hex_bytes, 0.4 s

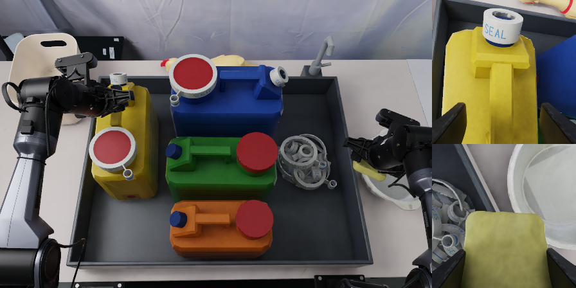R 376 731 301, 10 97 23, 90 1 -43, 62. L -231 646 403, 16 87 47, 98 -20 6, 61. Camera 920, 1 91 42, 100 -1 0

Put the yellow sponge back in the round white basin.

88FA559BD7C16988D46BE800800800800800800617
